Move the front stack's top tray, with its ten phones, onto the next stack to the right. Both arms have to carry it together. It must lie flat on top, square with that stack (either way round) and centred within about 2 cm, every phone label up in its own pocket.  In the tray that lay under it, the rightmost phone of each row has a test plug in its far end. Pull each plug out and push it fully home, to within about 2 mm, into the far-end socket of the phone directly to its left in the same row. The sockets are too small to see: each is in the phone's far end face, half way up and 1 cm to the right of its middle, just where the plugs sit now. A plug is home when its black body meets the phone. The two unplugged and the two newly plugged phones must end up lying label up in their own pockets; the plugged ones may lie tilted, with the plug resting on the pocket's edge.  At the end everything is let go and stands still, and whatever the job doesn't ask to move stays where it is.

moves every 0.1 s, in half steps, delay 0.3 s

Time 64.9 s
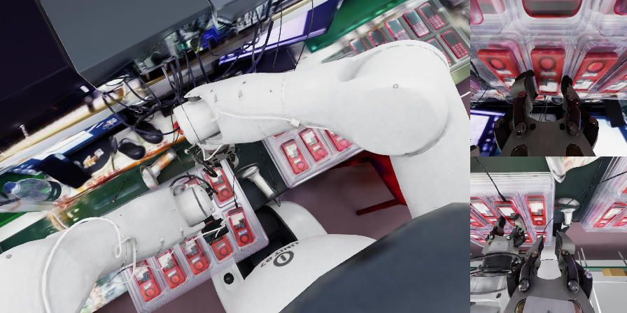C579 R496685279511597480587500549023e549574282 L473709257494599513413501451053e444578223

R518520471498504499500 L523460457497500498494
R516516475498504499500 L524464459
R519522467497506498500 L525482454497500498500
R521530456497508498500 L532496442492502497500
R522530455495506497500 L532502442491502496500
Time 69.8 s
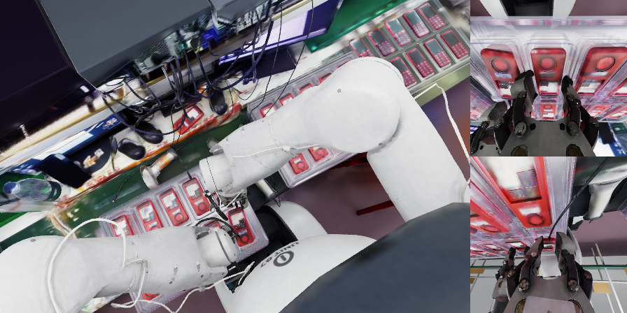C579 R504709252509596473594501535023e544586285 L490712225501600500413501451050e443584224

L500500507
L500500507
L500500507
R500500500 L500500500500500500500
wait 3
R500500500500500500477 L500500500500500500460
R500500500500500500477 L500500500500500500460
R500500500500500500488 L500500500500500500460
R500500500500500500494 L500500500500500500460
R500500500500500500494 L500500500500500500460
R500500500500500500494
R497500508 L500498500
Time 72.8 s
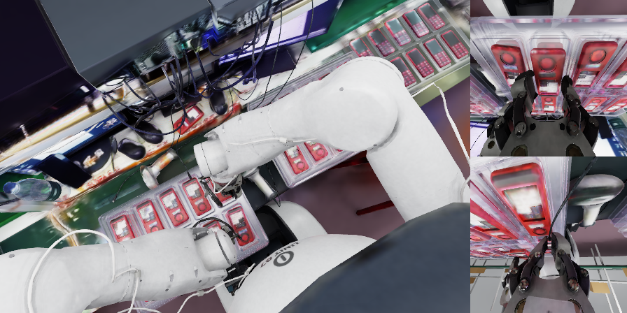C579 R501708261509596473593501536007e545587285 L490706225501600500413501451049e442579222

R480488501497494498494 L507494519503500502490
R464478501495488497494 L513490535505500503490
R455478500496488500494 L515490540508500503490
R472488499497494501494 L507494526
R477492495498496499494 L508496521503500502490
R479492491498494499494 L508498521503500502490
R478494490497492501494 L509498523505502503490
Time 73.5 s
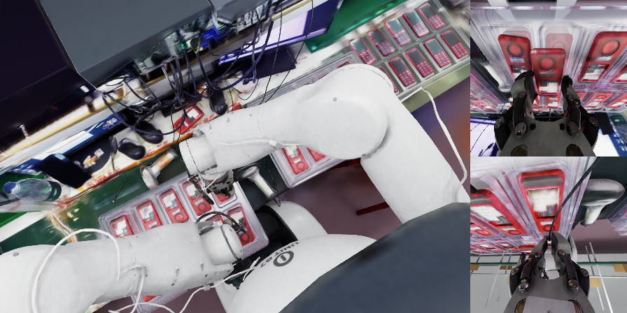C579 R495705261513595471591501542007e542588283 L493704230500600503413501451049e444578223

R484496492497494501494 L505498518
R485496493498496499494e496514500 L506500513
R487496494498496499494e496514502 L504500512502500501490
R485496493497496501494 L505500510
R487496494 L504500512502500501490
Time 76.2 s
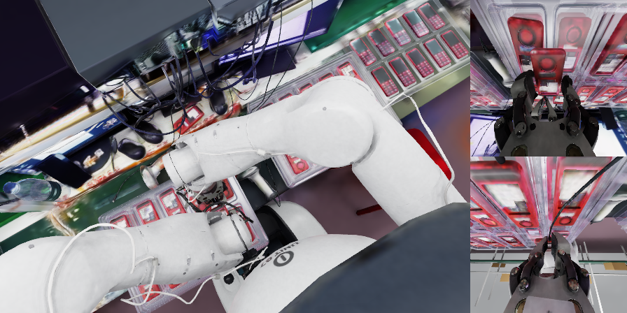C579 R490703254516594470587501549007e538591281 L496703237498600506413501451049e448579226

R512498477 L498498506
R500500500500500500494 L497498508
R500500500 L496498509
L496498509
R503500495 L497500508
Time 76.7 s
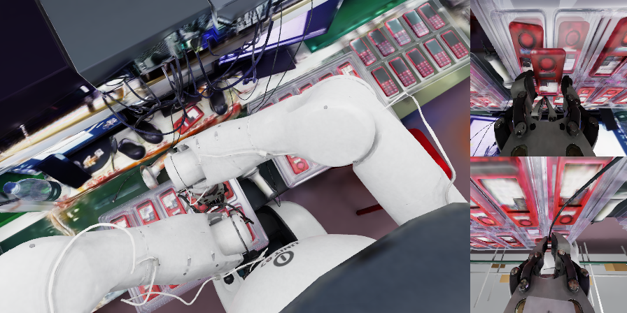C579 R490703253515594471587501549007e539591281 L496703236498600505413501452049e448579226

R503500495 L498500506
R504500493 L500500504
R504500493 L500500504
R502498497498500499518 L500500504
R501498498498500499518 L500500504
R498492503498500499514
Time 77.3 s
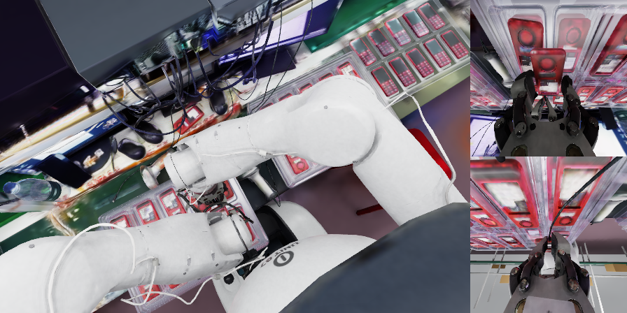C579 R490703254515595471587501549007e539591281 L496703237498600506413501451049e448579226

R496486507 L503500495
R494470517 L498502485
R493458522 L493504477
R505458529 L483506456
R517466530 L480506447
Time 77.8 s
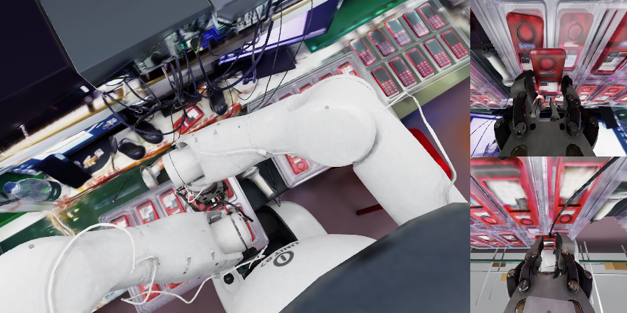C579 R490701254516594470587501549023e539590281 L495703238497600507413501451049e447579226

R516478520 L486504455
R520486513 L490506467
R526492512 L490508475497500498490
R526492515e514476500 L491510470
R519494512e508478495 L492508479
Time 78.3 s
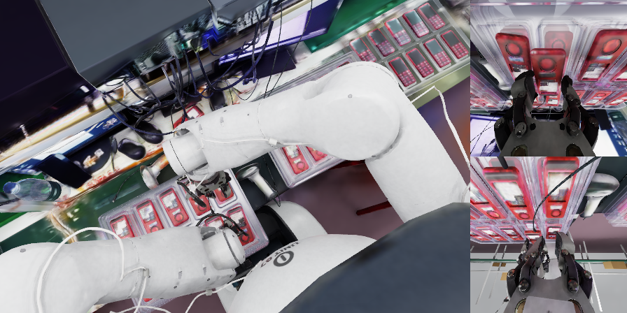C579 R492693259516594470587501549023e543584282 L492704230497600507413501451049e444579224

R510496506 L498512485501500503490
L501514491503500502490
L504514486502500501490
L502510489
L503510488499500502490
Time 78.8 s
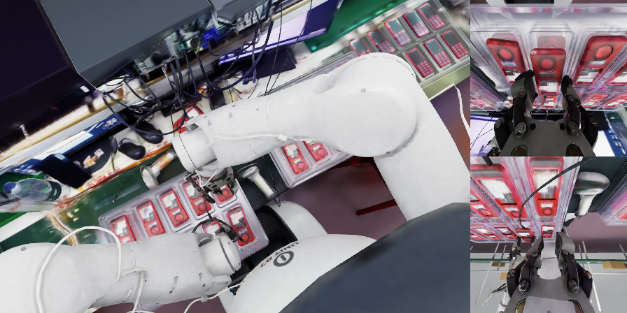C579 R497692261516594470587501549023e545580283 L490706227497600508413501451049e443580223

L501512491502500504490
Re495492490 L501514491
Re495492490 L502512489502500501490
L502506494
L503504492
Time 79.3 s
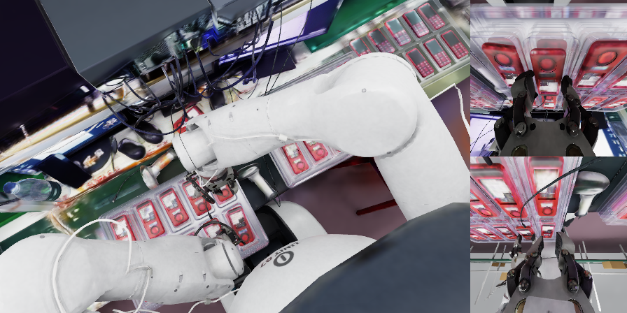C579 R497692261515594470587501549023e545580282 L490709226495599511413501451049e444584225

L503502492
L503502492
L503502492
L503502492
L502500494
hold
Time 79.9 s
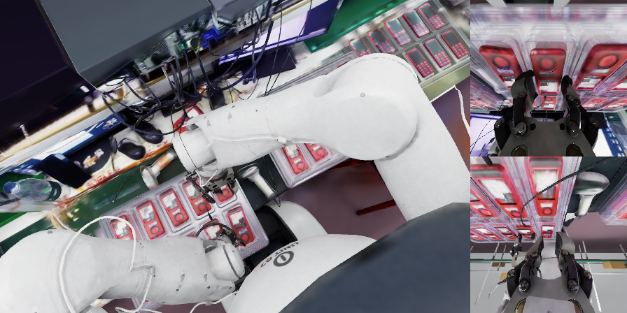C579 R497692261516594471587501549023e545579281 L490710226494599513413501451049e445585226

hold
hold
hold
R500500500500500500529 L500498500498500499514
R500500500500500500529
R500500500500500500518 L498490503497500498500
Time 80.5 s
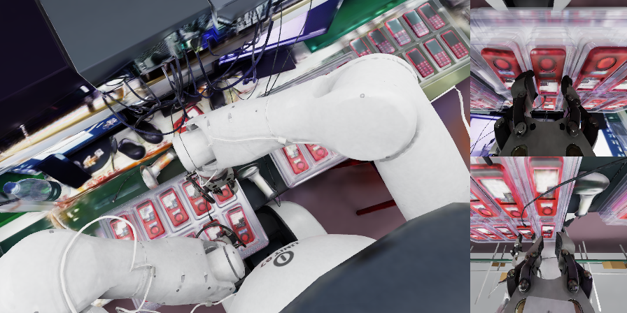C579 R497692261516594470587501549023e544579281 L491710225495599512413501451049e445585226

L502482504493500496496
R516496512 L486464515492500495500
R533490523 L467450526491502492500
R534490529 L462450530494500494500
R533488526 L445460527498500499500
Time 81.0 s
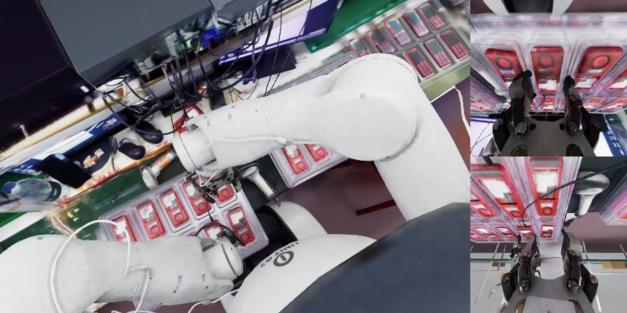C579 R497692261516594470587501549052e545579282 L490707224497600507413501451054e443582224

R535486527 L435468520501502498500
R533486526 L434474517
R530480524 L440468516499498497500
R528474523 L443462515499500494500e482466436
R524472522 L443464518e486472441
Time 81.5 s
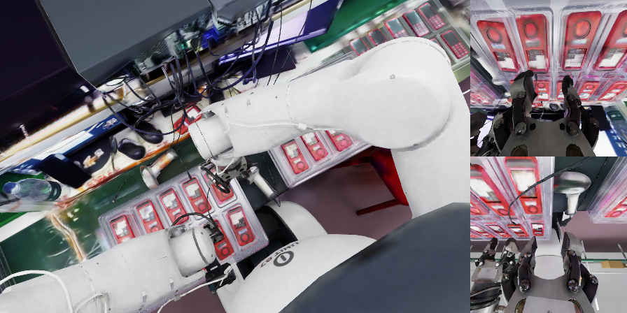C579 R506689267516594470587501549052e551574284 L479698229502600503412503454052e438568210

R515482514 L464478512
R515470514 L461458513499500497500
R521452516 L451432514496502495500
R512464515 L458450518
R502488508 L481482511
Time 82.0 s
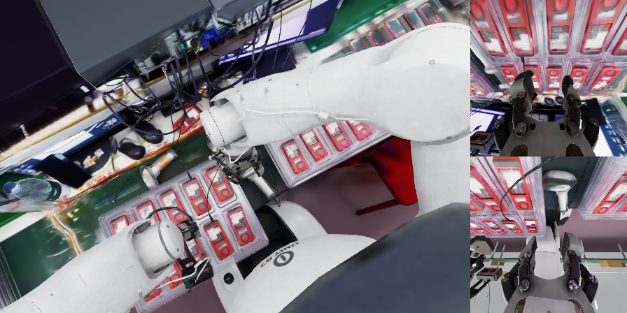C579 R511683271516594470587501549052e557569285 L468690232506600501411506454052e435561198

hold
hold
hold
hold
hold
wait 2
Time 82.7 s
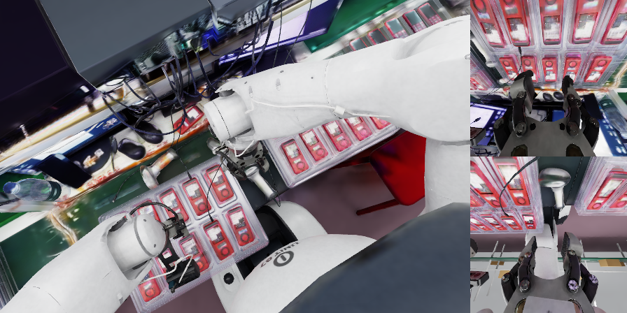C579 R513678273516594470587501549052e561565284 L462683234507600501411506454052e436556191

hold
hold
hold
hold
hold
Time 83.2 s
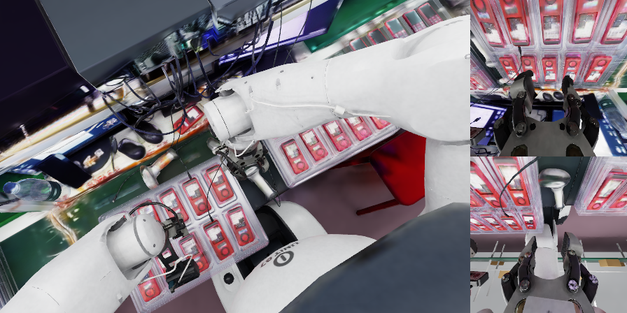C579 R513678274516594470587501549052e561565284 L462682234507600501411506454052e436556191

hold
